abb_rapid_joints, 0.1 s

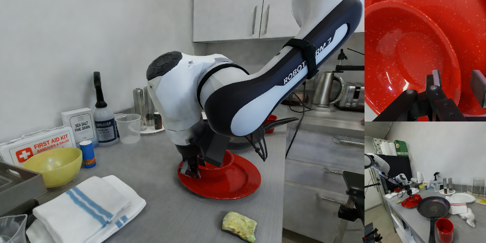R joints 20 37 3 -93 -32 115 41, 622 156 55, -1 -47 -88, 0 88 -47, 34. Camera 432 584 363, 47 -82 -32, -87 -49 -1
MoveAbsJ [19.9,37.0,3.3,-93.5,-31.8,114.8,40.6], vmax, fine, tool0;
g_MoveTo 34.5;

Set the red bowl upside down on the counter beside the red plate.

MoveAbsJ [19.5,37.4,3.4,-93.5,-31.8,115.9,40.6], vmax, fine, tool0;
g_MoveTo 35.1;
